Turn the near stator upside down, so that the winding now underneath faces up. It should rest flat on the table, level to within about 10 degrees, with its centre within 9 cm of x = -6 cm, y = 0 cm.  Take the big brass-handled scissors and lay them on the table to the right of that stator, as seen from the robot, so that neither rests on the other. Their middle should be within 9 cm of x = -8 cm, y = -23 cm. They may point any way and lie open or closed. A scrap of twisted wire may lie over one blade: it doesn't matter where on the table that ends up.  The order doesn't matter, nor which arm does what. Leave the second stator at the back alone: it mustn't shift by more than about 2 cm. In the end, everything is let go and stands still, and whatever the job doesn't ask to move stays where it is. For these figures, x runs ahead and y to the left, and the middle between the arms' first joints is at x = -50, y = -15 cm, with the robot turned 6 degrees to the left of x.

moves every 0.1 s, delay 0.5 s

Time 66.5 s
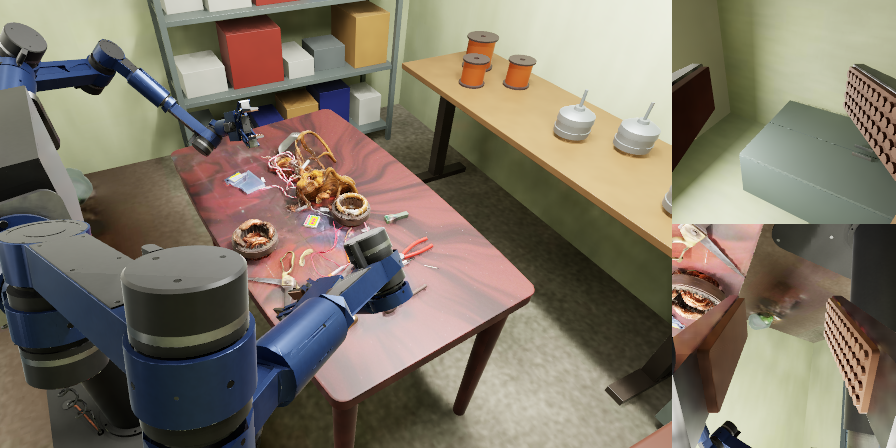C541 R472681392447569550442515420038 L451641503551455427516588456060

hold
hold
hold
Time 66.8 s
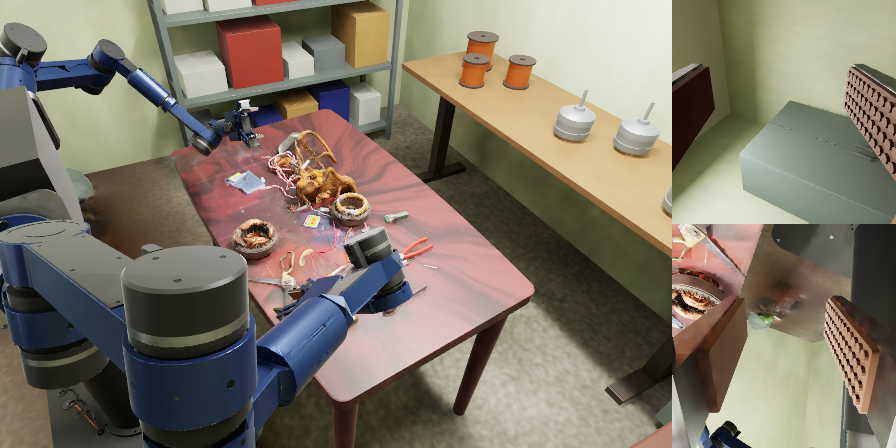C541 R472681392448569550443515420038 L451641503551455427516588456060

done
